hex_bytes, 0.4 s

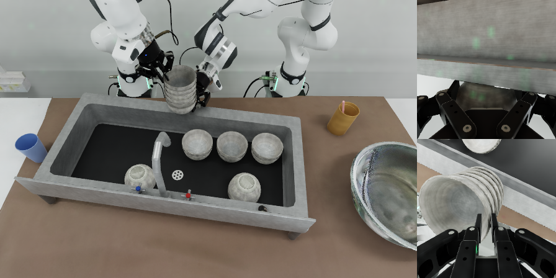R -142 608 690, 27 95 16, -93 30 -23, 16. L -90 759 697, -47 10 -88, 88 1 -47, 86. Camera 895, 1 81 58, 100 -2 0

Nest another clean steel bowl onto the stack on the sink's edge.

8F987469680180A81BB3A800800800800800800118
